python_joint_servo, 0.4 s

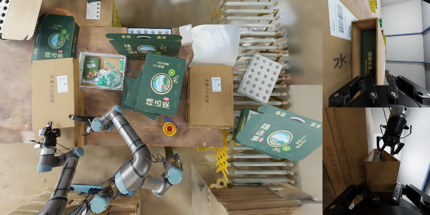R joints 112 -50 70 -19 56 -91, 695 280 264, 56 83 -1, 0 1 100, 77. L joints 95 -67 117 -216 -109 95, 683 414 299, 94 -24 -23, 23 -6 97, 47. Camera 448 -354 1225, 8 -3 -100, -34 -94 0
right.servo_j([1.951, -0.864, 1.218, -0.340, 0.978, -1.585])
right.gripper.move(0.077)
left.servo_j([1.656, -1.165, 2.036, -3.764, -1.901, 1.654])
left.gripper.move(0.047)

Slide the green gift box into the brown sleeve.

right.gripper.move(0.036)
left.servo_j([1.651, -1.160, 2.029, -3.762, -1.896, 1.652])
